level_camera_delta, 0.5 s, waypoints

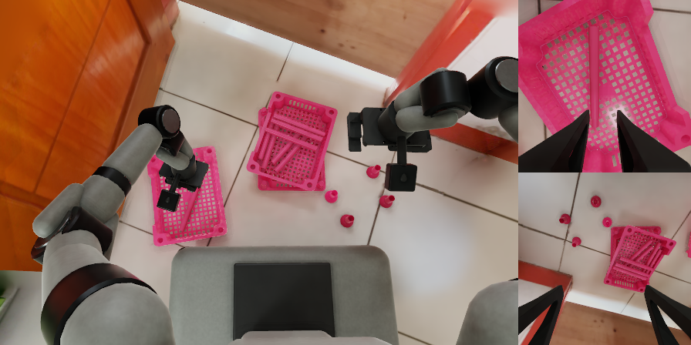R 227 606 243, -1 100 2, -100 -1 1, 89. L -174 869 232, -10 97 -22, -96 -3 29, 30. Camera 942, 1 95 30, 100 -1 0

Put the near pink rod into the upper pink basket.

R500500500500500500499 L507552484495501498489
